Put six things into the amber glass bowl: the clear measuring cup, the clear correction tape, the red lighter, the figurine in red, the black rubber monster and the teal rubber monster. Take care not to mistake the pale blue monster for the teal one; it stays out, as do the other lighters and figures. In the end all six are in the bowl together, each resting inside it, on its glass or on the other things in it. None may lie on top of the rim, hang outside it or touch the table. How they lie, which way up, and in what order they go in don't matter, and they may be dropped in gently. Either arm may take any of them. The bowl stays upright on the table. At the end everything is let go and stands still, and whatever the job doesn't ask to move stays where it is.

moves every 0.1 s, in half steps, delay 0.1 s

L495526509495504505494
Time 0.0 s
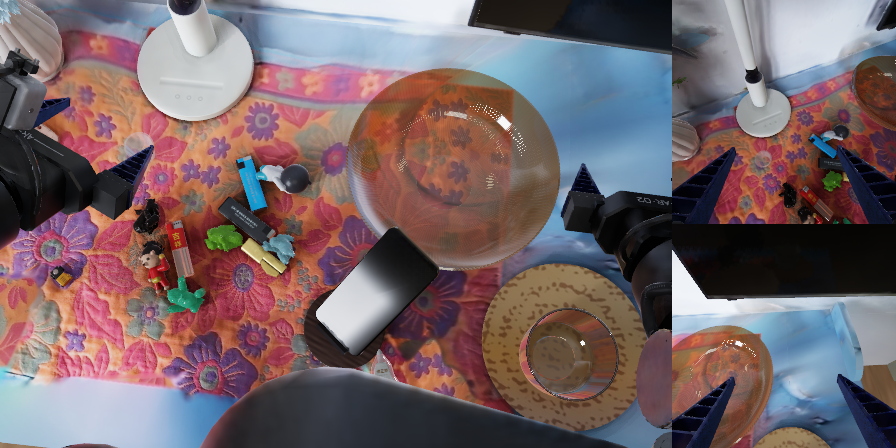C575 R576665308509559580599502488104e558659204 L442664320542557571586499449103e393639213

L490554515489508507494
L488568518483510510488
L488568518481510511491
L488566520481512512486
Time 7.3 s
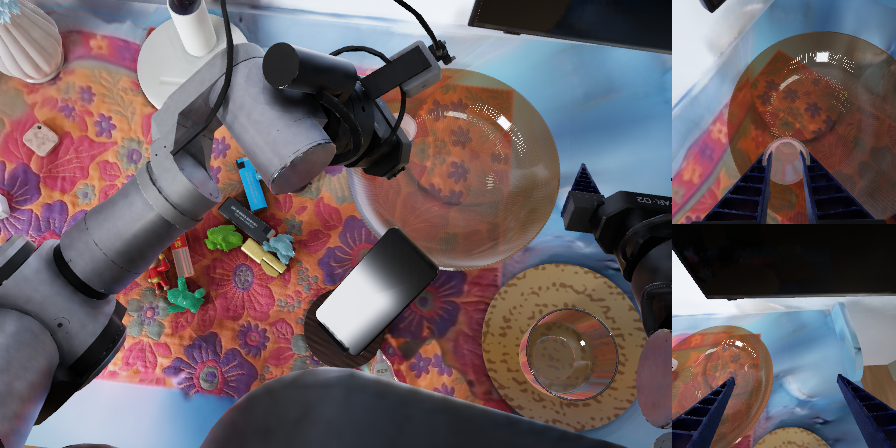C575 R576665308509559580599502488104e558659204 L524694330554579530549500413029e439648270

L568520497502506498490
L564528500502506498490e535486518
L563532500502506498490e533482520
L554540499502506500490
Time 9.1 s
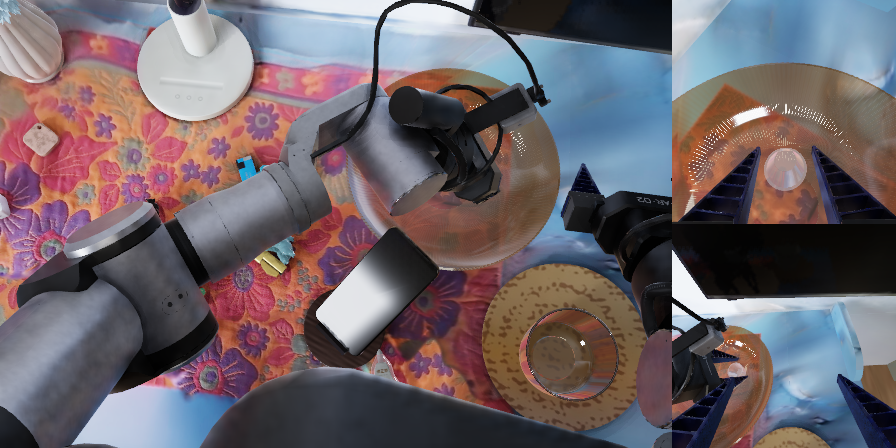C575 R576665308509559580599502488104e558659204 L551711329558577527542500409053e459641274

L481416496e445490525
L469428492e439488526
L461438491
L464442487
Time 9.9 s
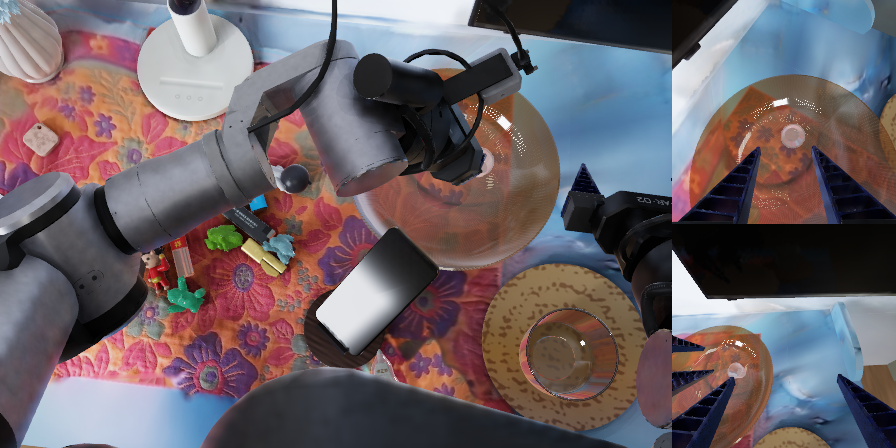C575 R576665308509559580599502488104e558659204 L541691328558577527542500409053e444639279

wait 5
L473504495498492502500
L444506491499484504500
L434508486497480506500
L435506484497480506500
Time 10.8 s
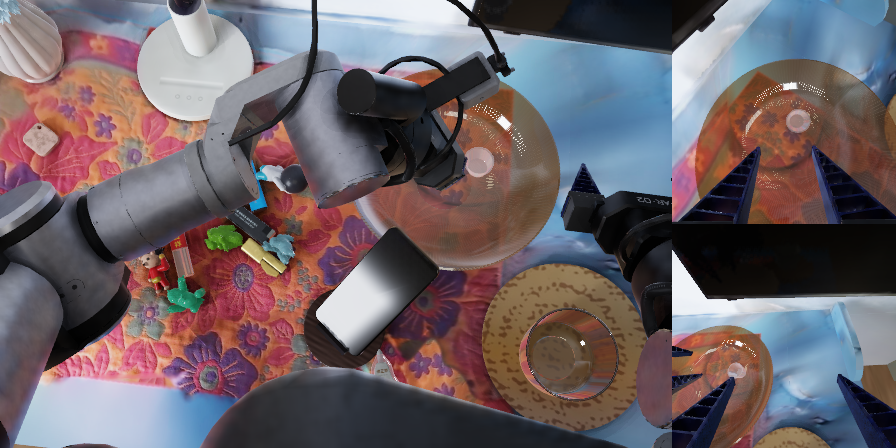C575 R576665308509559580599502488104e558659204 L532692326553579531551500414053e438641277

L436504488497480506500
L434504488495478507500
L436504488495478507500
L436506486495478507500
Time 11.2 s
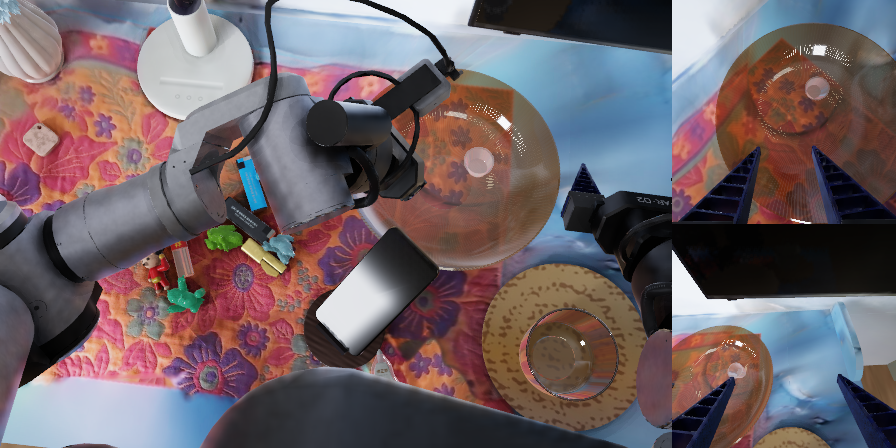C575 R576665308509559580599502488104e558659204 L518694324543583536565500424053e431644274

L436506486495476507500
L434506488493476507500
L434506488493474505500
L434506488493474505500e481514474
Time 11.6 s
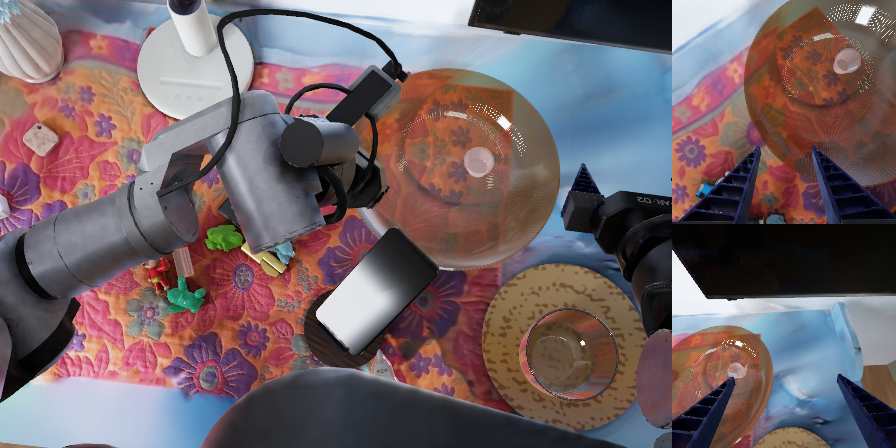C575 R576665308509559580599502488104e558659204 L504695321532586539578500437053e426645270

L436506486493474507500e481512476
L436506488493474505500
L434506488493474505500
L432508489491474505500
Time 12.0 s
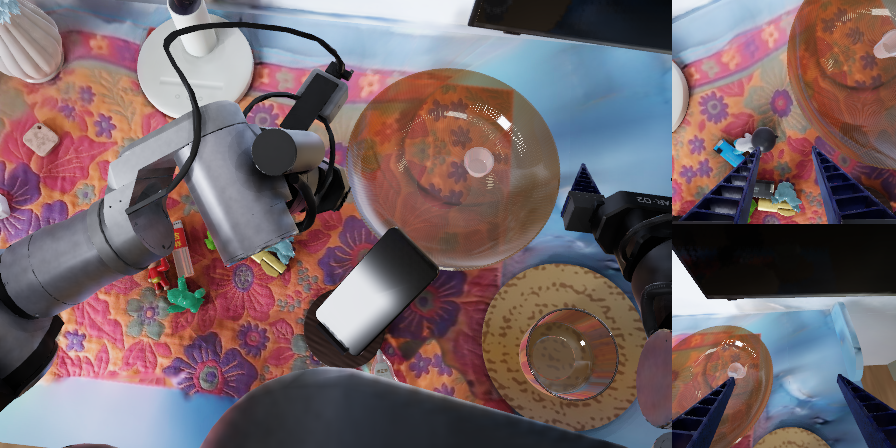C575 R576665308509559580599502488104e558659204 L492696319522589539587500451053e422647266

L436508488490474503500
L434508488490472503500
L434508486490474503500
L434508488492474503500e461484495
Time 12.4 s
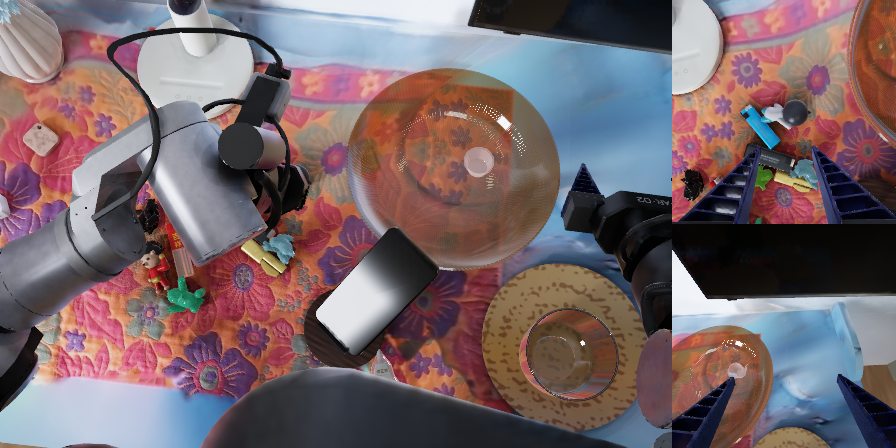C575 R576665308509559580599502488104e558659204 L479698316512593536595500469053e417647263

L432508489492474503500e457480495
L434508488490476503500
L434510486490476501500
L434512488492476501500
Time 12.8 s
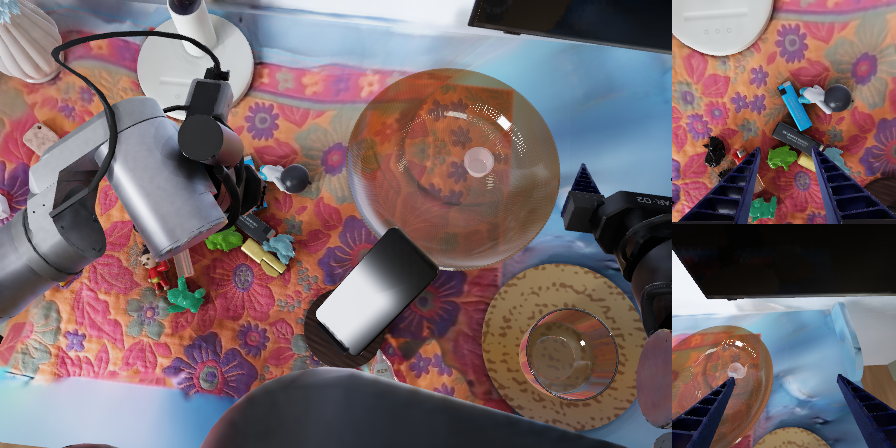C575 R576665308509559580599502488104e558659204 L463700313503595530599500489053e408644260

L434514486492476501500e454476488
L434514488490478499500e453468492
L438512492492482501500
L449514493494484501500
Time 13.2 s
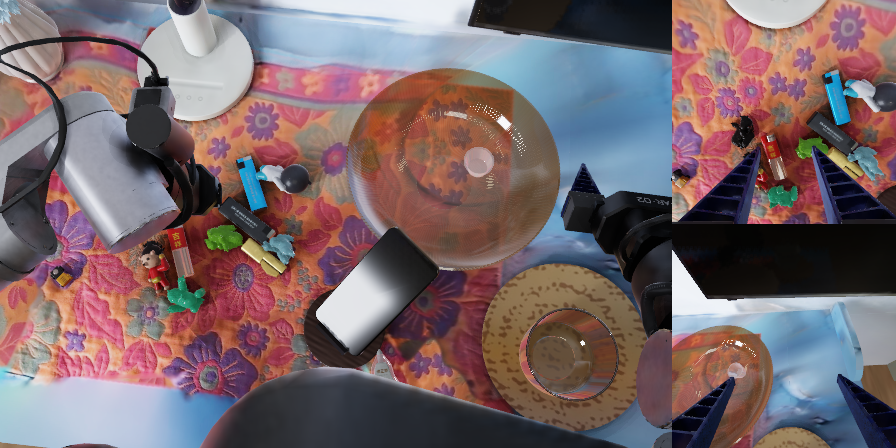C575 R576665308509559580599502488104e558659204 L450703311499597524600500505053e401640257

L461512493496486499500
L477506497498492498500e478478499
L482506498498496500500e476474505
L482506498500498500500
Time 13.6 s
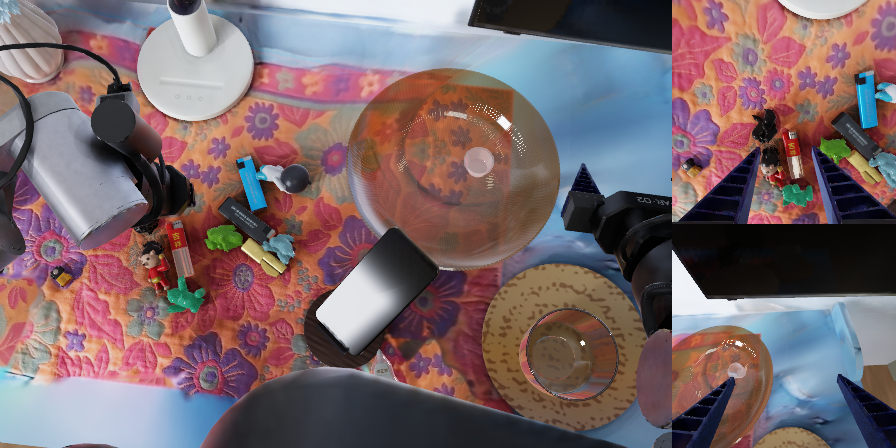C575 R576665308509559580599502488104e558659204 L444704310498598522599500512053e396637255

L481508496500496500500
L483506496
L490504499500498500500
L490504499e488484504
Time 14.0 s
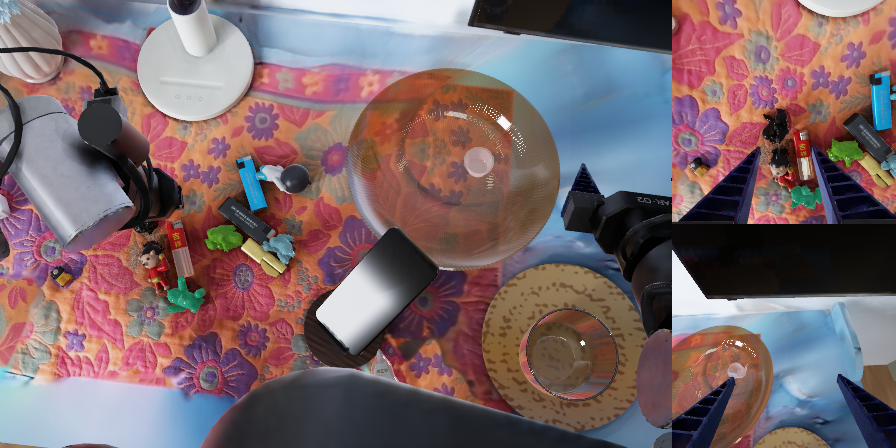C575 R576665308509559580599502488104e558659204 L441705309497598521599500514053e394635254

L490504499498498500500e487482506
L490504499
L494504503500498498500
L494504501
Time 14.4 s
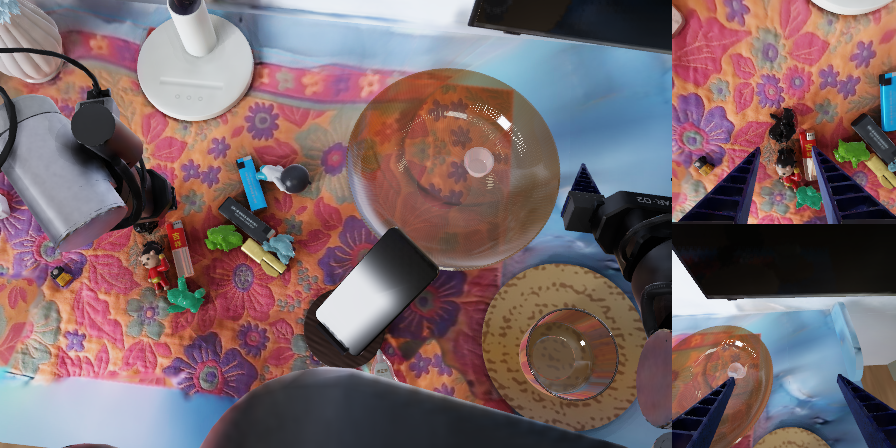C575 R576665308509559580599502488104e558659204 L439706309497598520599500515053e392633255

L494502501
hold
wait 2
L501524504
L499546506
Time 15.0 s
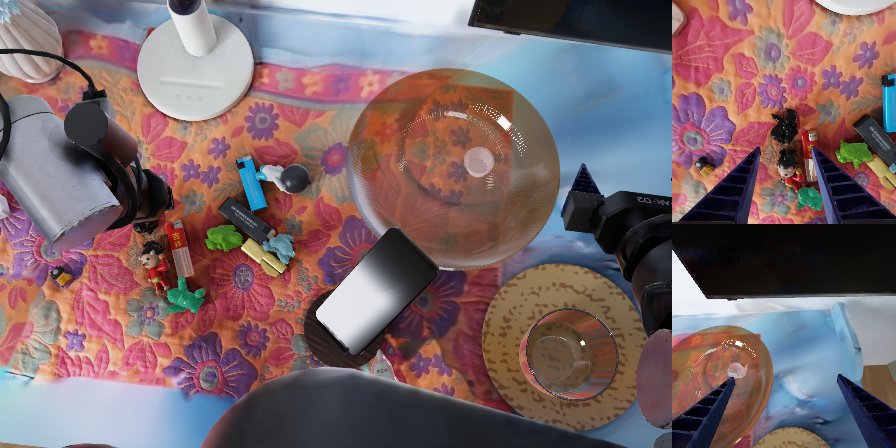C575 R576665308509559580599502488104e558659204 L438707309497598521599500515053e392633254

L498552502
L498546502
L500538502
L500530500
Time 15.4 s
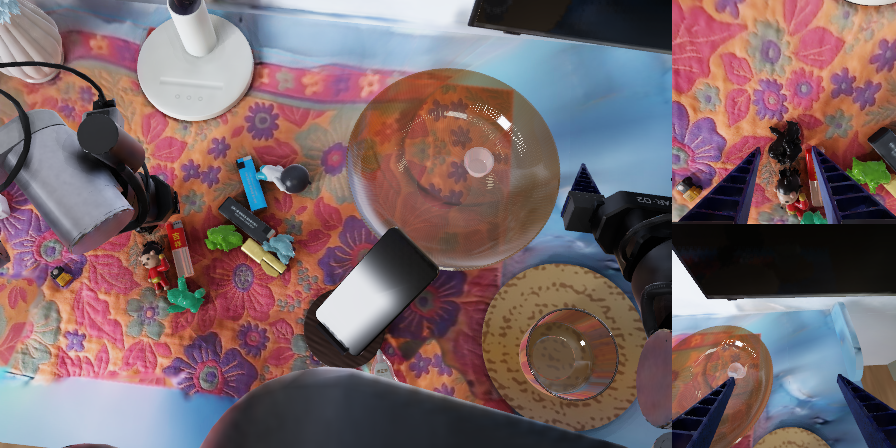C575 R576665308509559580599502488104e558659204 L438717310497598520599500516053e394636253

L502514502500500500460
L502504500500500500460
L502500502500500500460
L502500502500500500466
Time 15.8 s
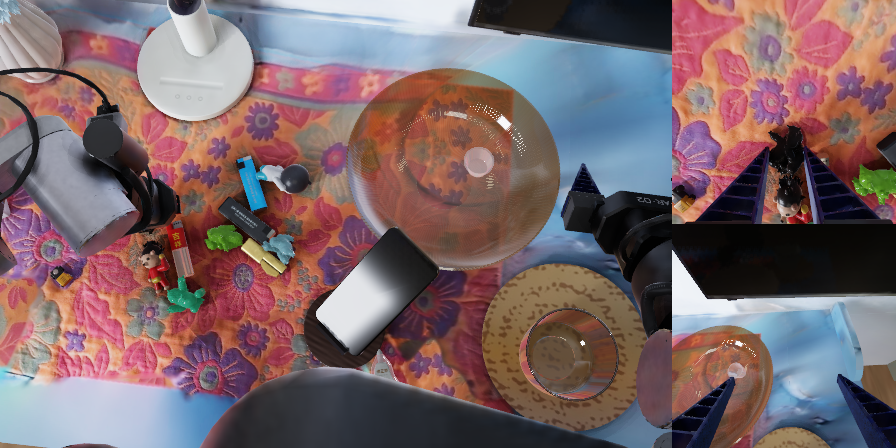C575 R576665308509559580599502488104e558659204 L438719310497598520599500516035e395637253

L502500502500500500466
L502500500500500500466
L500480498
L500458498
L502434500
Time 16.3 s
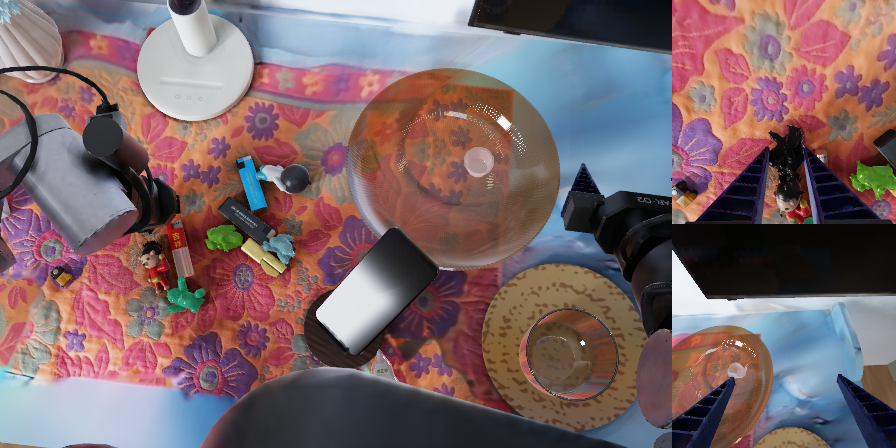C575 R576665308509559580599502488104e558659204 L438716310497598520599500516035e394636253

L502422500
L502448504
L503482506
hold
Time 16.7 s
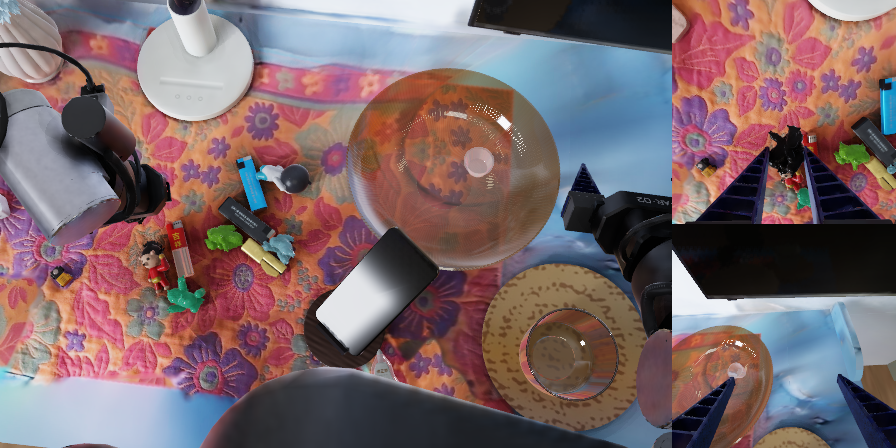C575 R576665308509559580599502488104e558659204 L438705310497598520599500516035e393633255

hold
L525492507502508502490
L552484513504516501490
L569480519506520499490
L565480520506520499490
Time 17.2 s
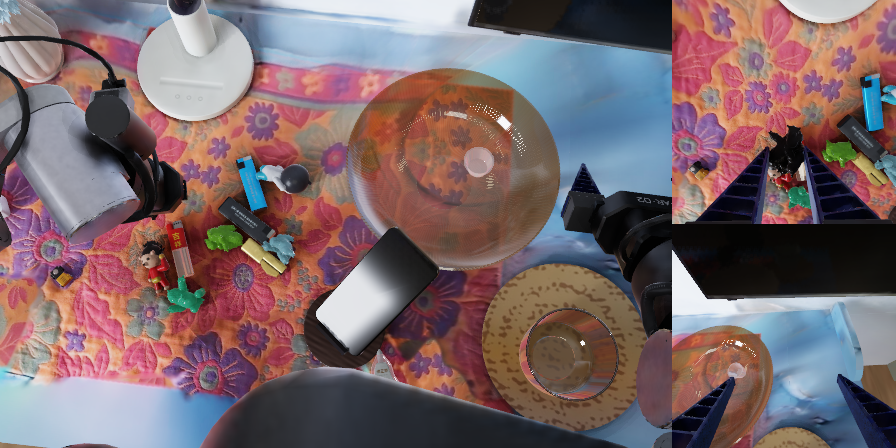C575 R576665308509559580599502488104e558659204 L444703311498598522600500509035e395634259

L565480520506522499490
L565480520506524499490e528490545
L563482520504524499490e528486547
L561482520506524499490
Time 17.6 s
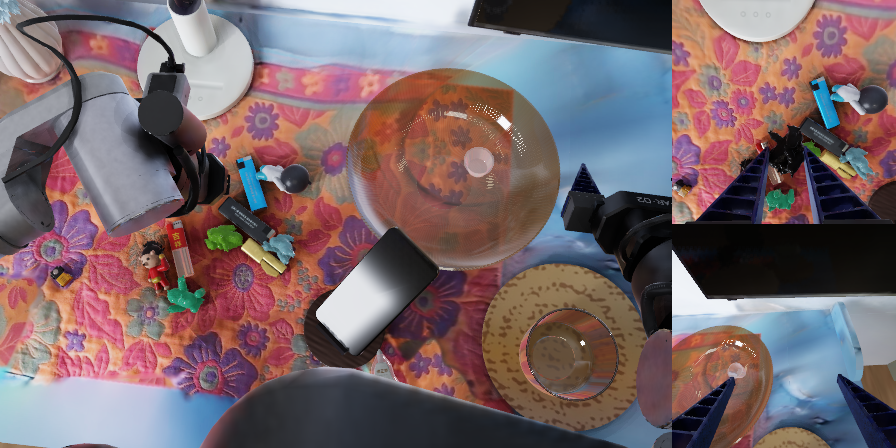C575 R576665308509559580599502488104e558659204 L459699315502597526600500491035e402634267

L565482520506524499490
L565482520506524499490
L563482520506524499490
L563484520506524499490e531486536
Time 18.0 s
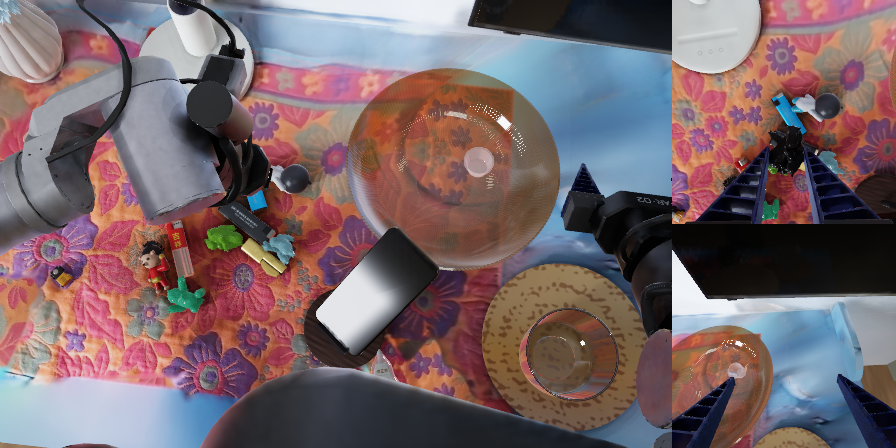C575 R576665308509559580599502488104e558659204 L472695319508595529596500474035e409633274

L565484520506526497490e533484534
L565484522508526497490
L565488520506526497490
L565490520506526497490
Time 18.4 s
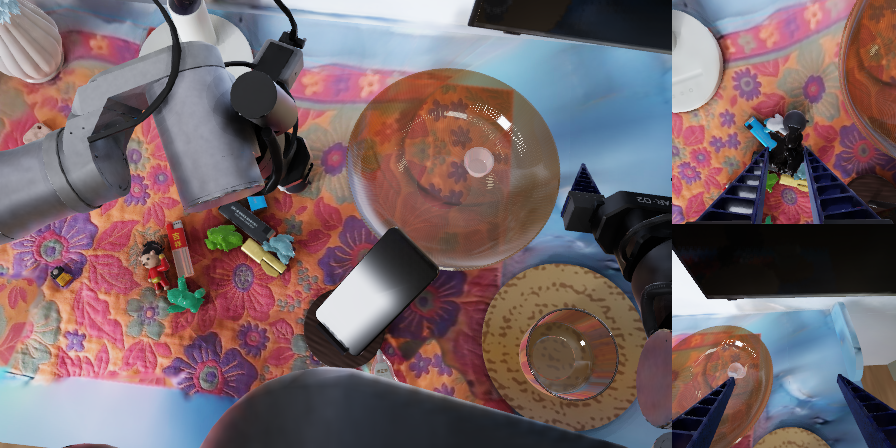C575 R576665308509559580599502488104e558659204 L484693322514594531591500458035e415632279

L565492520506524497490
L567494520506524497490
L567496520506526497490
L567498520505526495490
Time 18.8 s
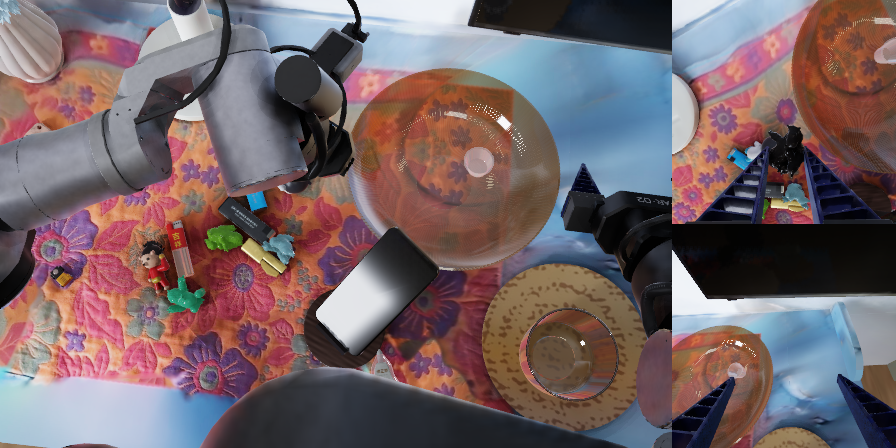C575 R576665308509559580599502488104e558659204 L497691326522593531581500442035e424631283

L565504520503524496490
L563508520503522496490
L563514520503522496490
L561520518504522498490
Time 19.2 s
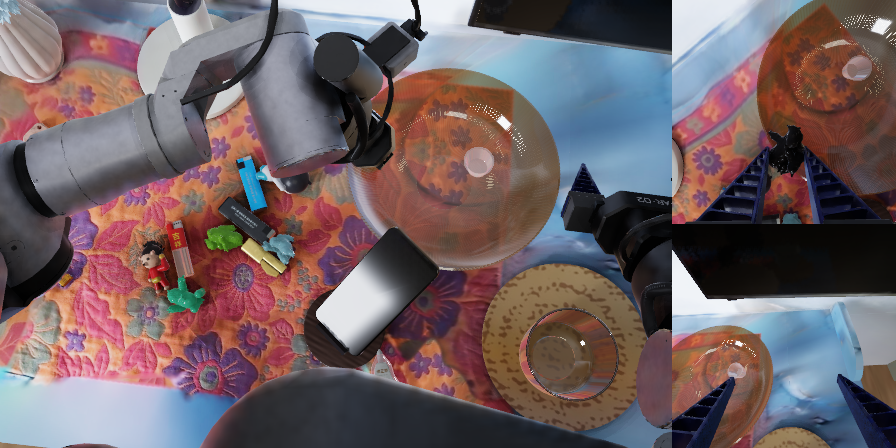C575 R576665308509559580599502488104e558659204 L511692330530591529570500428035e432631286

L557528517504520498490
L557534517503520496490
L550542516501520496490
L546544516502518498490
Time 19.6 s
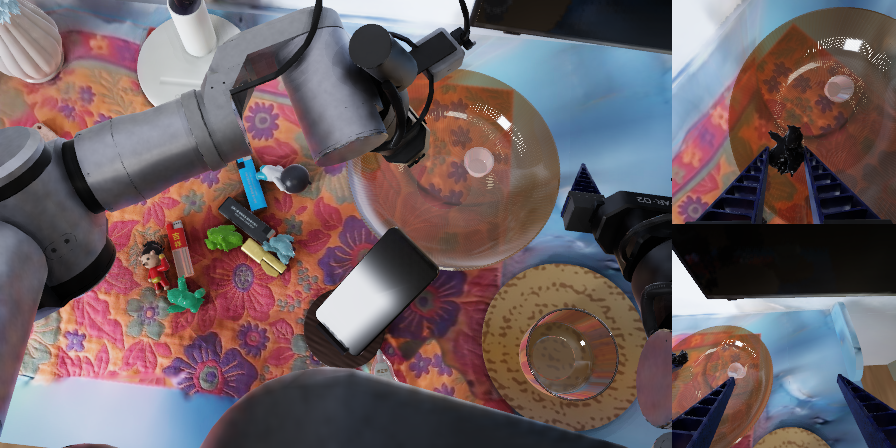C575 R576665308509559580599502488104e558659204 L523698333537589526557500418035e441631286

L540548515502512498490
L538548513502508498490
L528544511
L523534509
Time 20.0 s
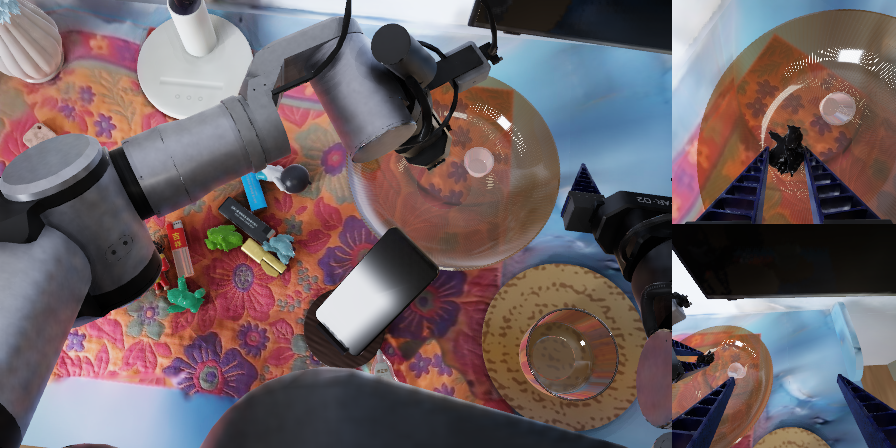C575 R576665308509559580599502488104e558659204 L532709336541588524550500413035e451632285

L511518507500498500525
L502506504500498500525
L500500502500500500521
L500498502500500500505
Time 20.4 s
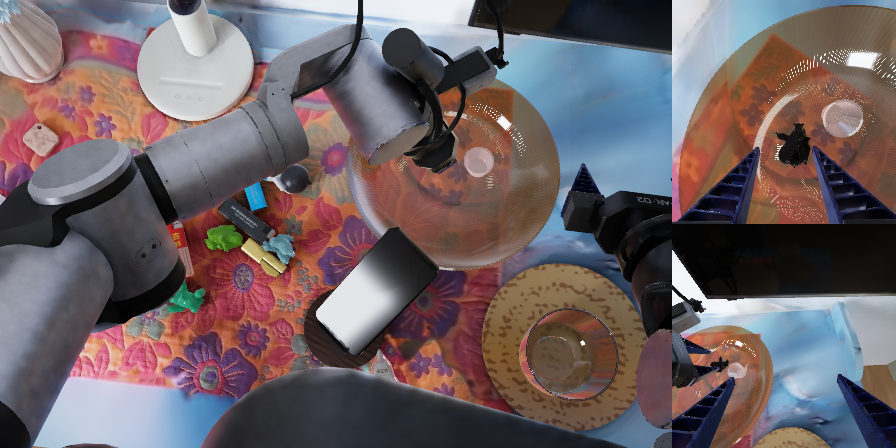C575 R576665308509559580599502488104e558659204 L533711336541588524550500414056e455632284

hold
hold
hold
L496464499
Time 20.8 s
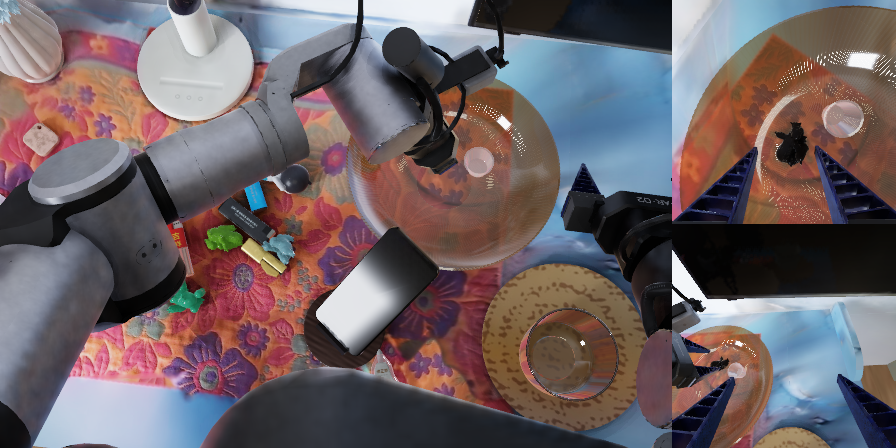C575 R576665308509559580599502488104e558659204 L534711336541588524550500413059e455632284

L492428497
L481418494
L472426487
L461440483
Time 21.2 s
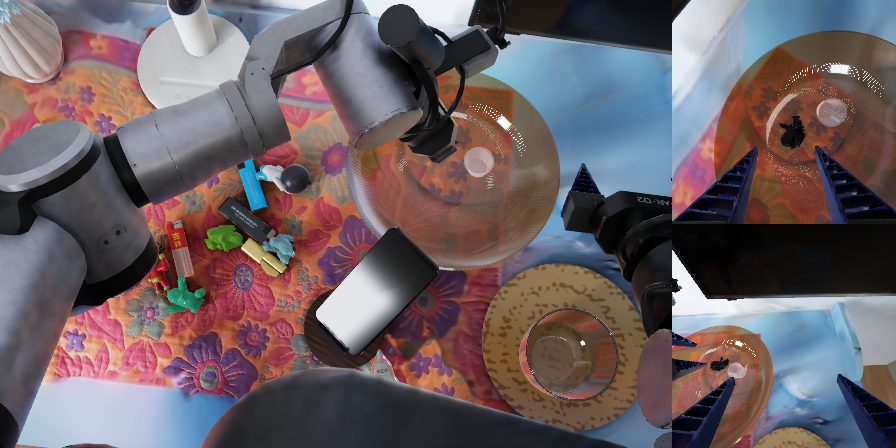C575 R576665308509559580599502488104e558659204 L530698336540588524551500414059e448629287

L461444481
L476470487
L495490495
L499502496
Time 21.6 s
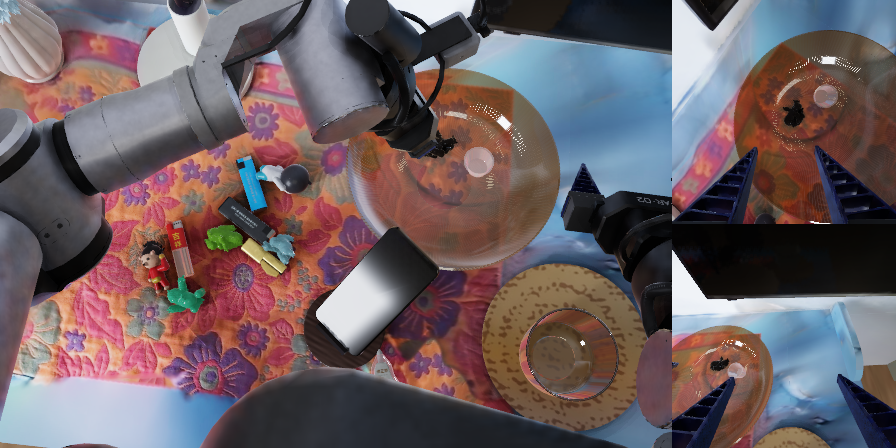C575 R576665308509559580599502488104e558659204 L524690333541588524550500413059e439628288

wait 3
L472508489498490502500
L447512481495480507500
L435514478495474509500
L439510478495474509500
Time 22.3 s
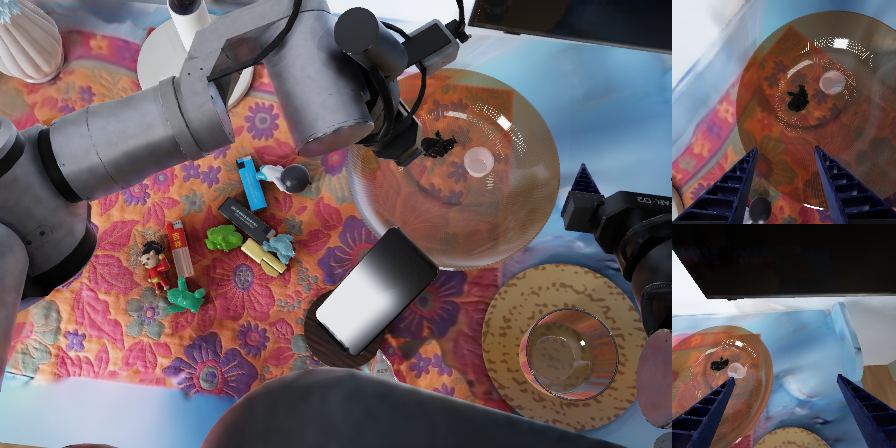C575 R576665308509559580599502488104e558659204 L517691331535590526559500419059e436629287

L438512476493472507495
L439510478493470507495
L437512478493470507495
L437510478491468507500
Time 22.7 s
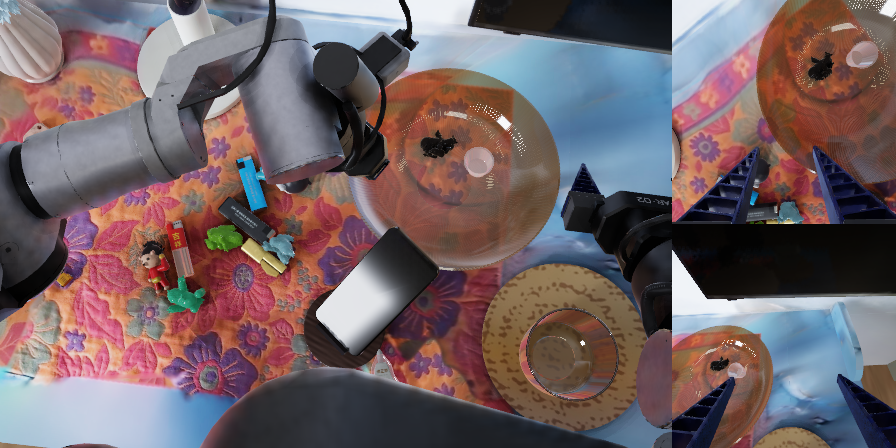C575 R576665308509559580599502488104e558659204 L503694325523593527577500436054e429631285

L437512478491468507500
L439512480491468507500
L437512478489466507495
L437510478489466506495
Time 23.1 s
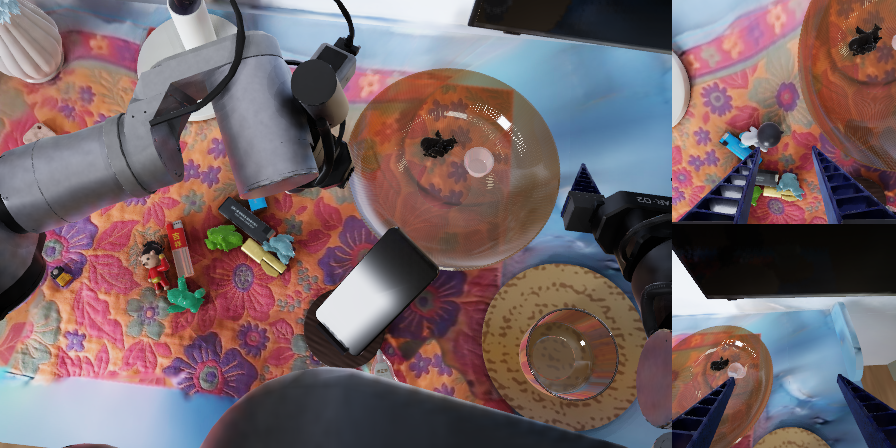C575 R576665308509559580599502488104e558659204 L492696321513596525589500454052e424633282

L437510478488466504494
L437512478488466504500
L437512478488466504500
L437512478488466504500e459486491
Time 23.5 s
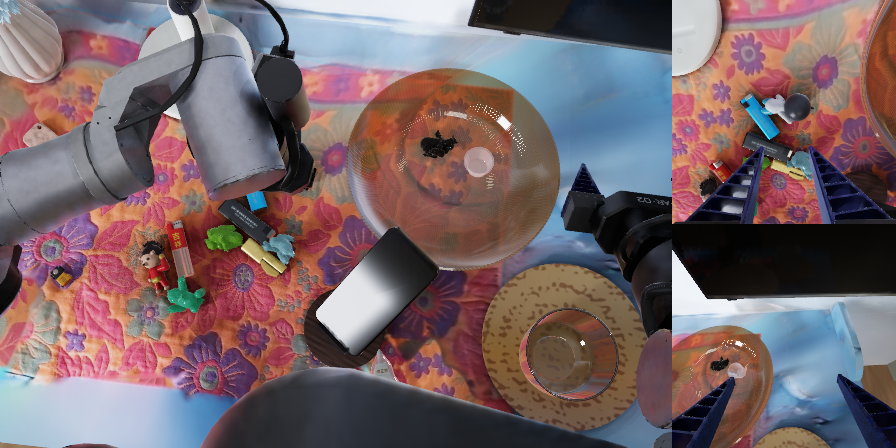C575 R576665308509559580599502488104e558659204 L477699316504598518598500481046e417633279

L437514478488468502495e455480492
L437514480490470501495
L439516478490468499495
L439514478490468499500
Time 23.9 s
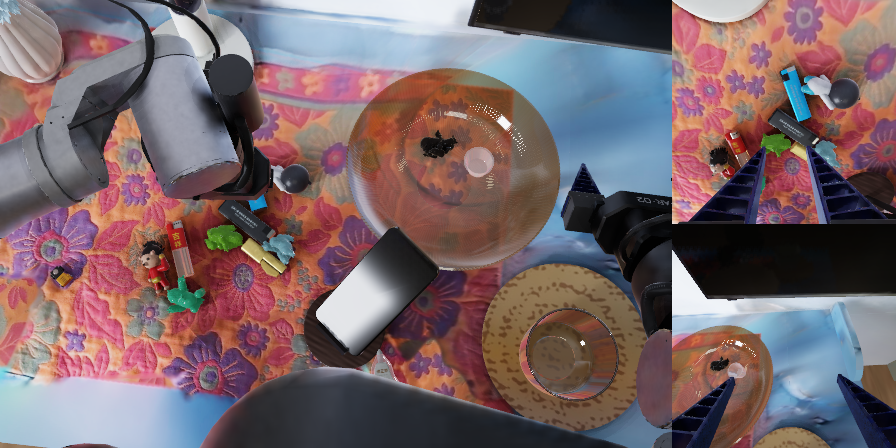C575 R576665308509559580599502488104e558659204 L466701312500599511600500501042e410631276

L443514479490474499500e455480482
L454514484494480499500e460478487
L460512487496484499500
L479508491496490499500
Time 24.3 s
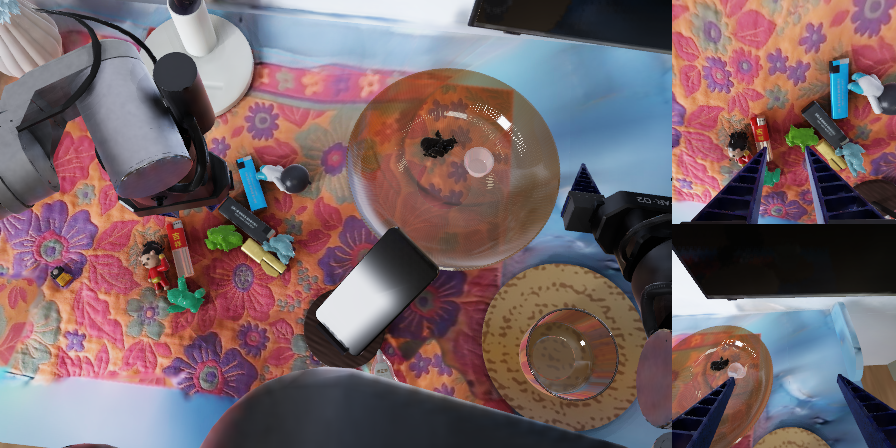C575 R576665308509559580599502488104e558659204 L455704308499600505598500519040e402629272

L483504496498494500500
L481506496498494500500
L479506495
L485506496500496498500
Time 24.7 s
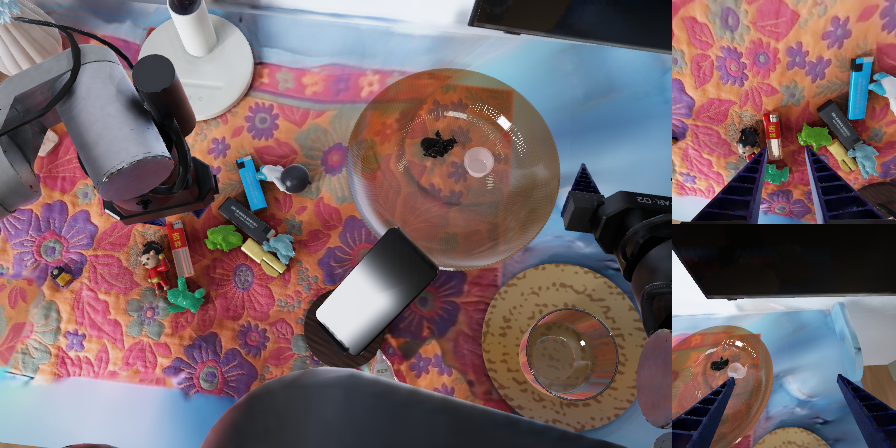C575 R576665308509559580599502488104e558659204 L451705306499600503597501524040e399628270

L489504495e488486498
L490504497500496500500e490486501
L490502499
L492502499
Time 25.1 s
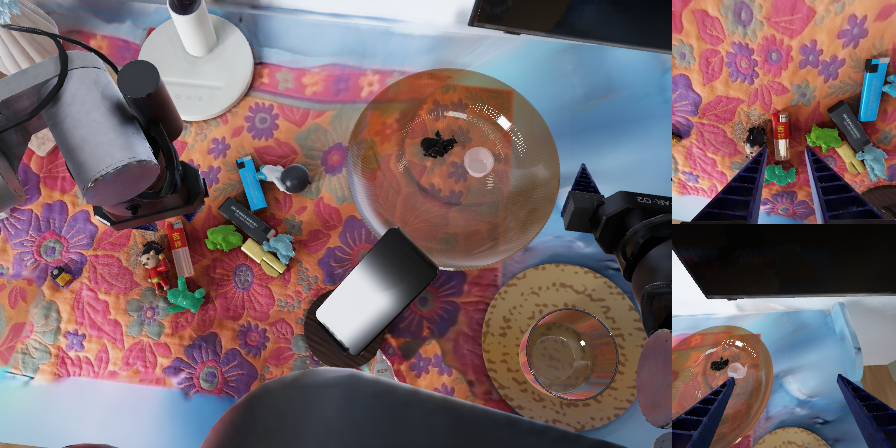C575 R576665308509559580599502488104e558659204 L449706305499600502596500526040e397626269

L492502497498498498500
L494502499
L494502503
hold
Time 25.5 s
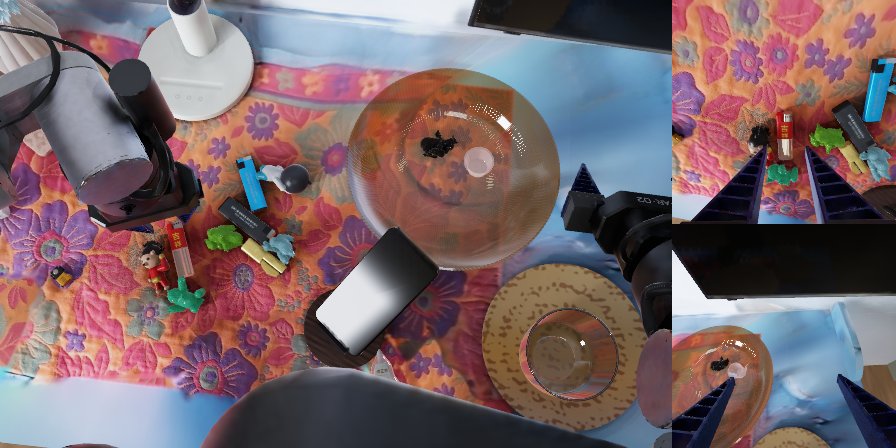C575 R576665308509559580599502488104e558659204 L448707305500600501596500527040e396626269

hold
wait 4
L500522502
L501544504
L500552498
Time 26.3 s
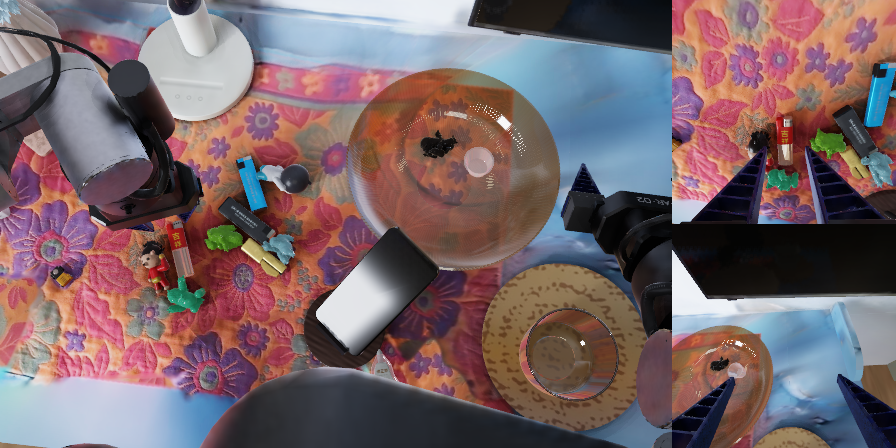C575 R576665308509559580599502488104e558659204 L447711306500600502596500527040e397627268

L500546498
L500536498
L500530498
L500516498500500502460
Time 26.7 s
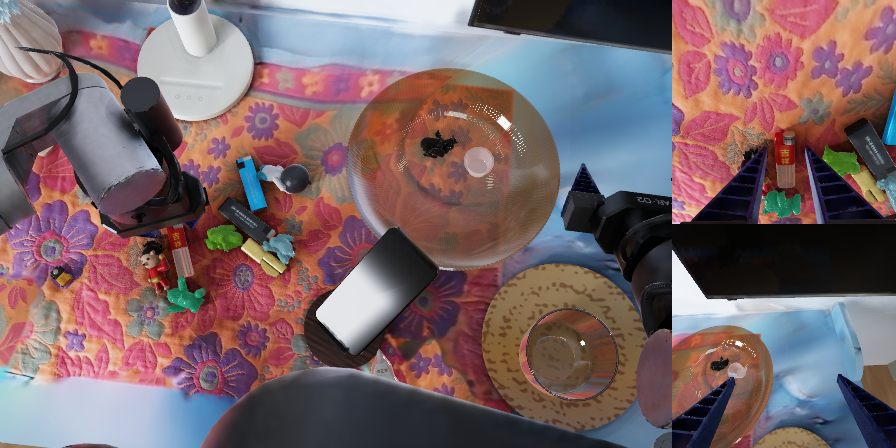C575 R576665308509559580599502488104e558659204 L447718306500600502596500527040e399630267

L500506498500500502460
L502500498500500500475
L502500498500500500481
L502500498500500500481
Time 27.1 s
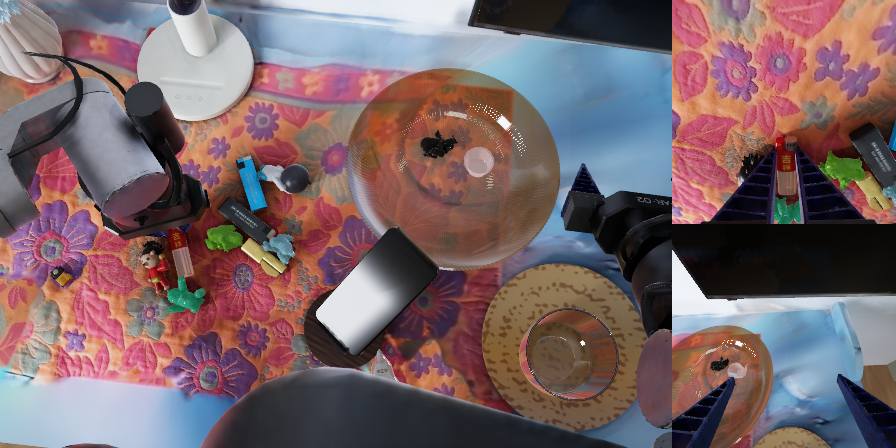C575 R576665308509559580599502488104e558659204 L447719306499600502596500527020e399630267

L502500500500500500481
L500478502
L499456504
L500432514
L500422514
L500448512
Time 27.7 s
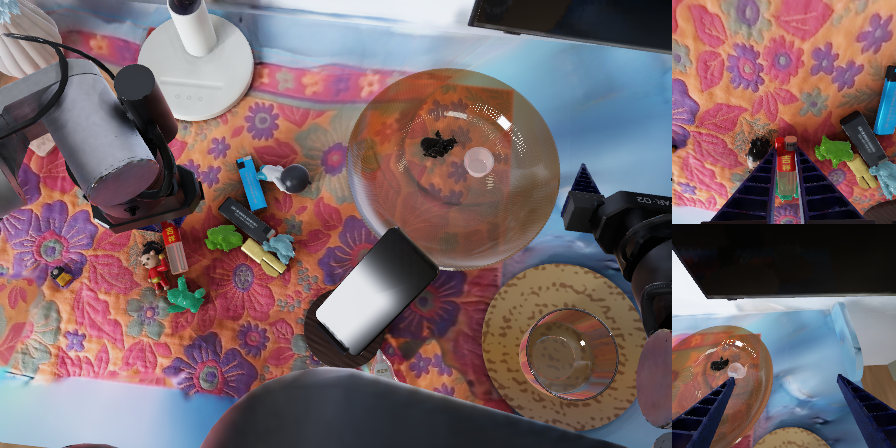C575 R576665308509559580599502488104e558659204 L447710306499600501596501528020e397627269

L501482506
hold
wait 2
L527494505502510500490
L556488509504520501490
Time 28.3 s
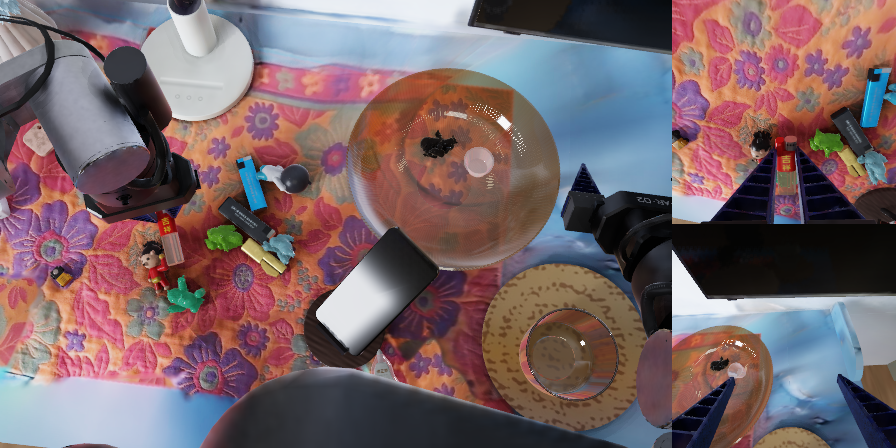C575 R576665308509559580599502488104e558659204 L448705307499600502597501526020e398625271

L574482513506528499490
L572482511506528499490
L570484511506528501490
L570484511506530501490
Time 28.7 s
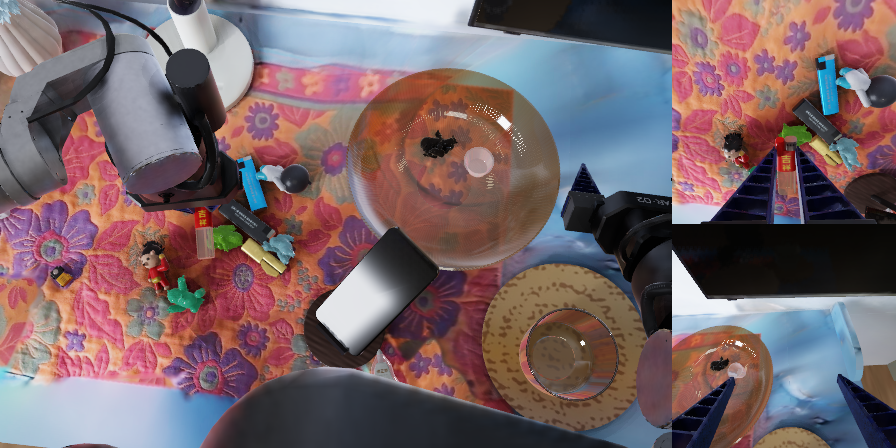C575 R576665308509559580599502488104e558659204 L463702309499600506600500506020e406627277

L568484513506532499490
L568484513506532499490e545486535
L568484513508532499490e545484535
L570482513508534499490
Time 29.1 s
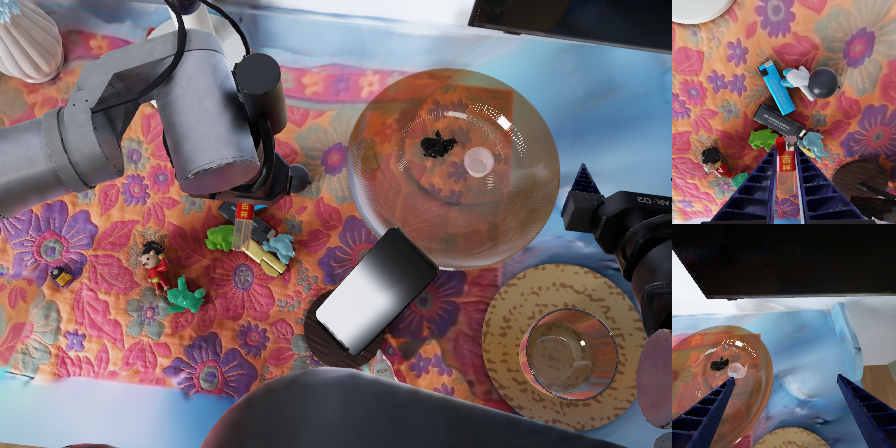C575 R576665308509559580599502488104e558659204 L476699311502599510599500483020e416627283

L570484511508534499490
L568484513508534499490
L568484511506534497490
L570484513506532497490
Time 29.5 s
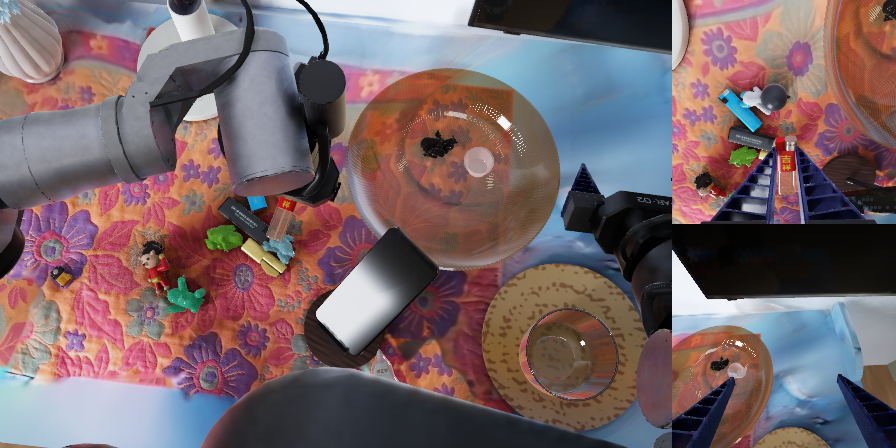C575 R576665308509559580599502488104e558659204 L489696313505599514592500462020e425625287

L570484513506532497490
L570484513507534495490e545480518
L568484513507534495490e542480517
L568484511505534495490
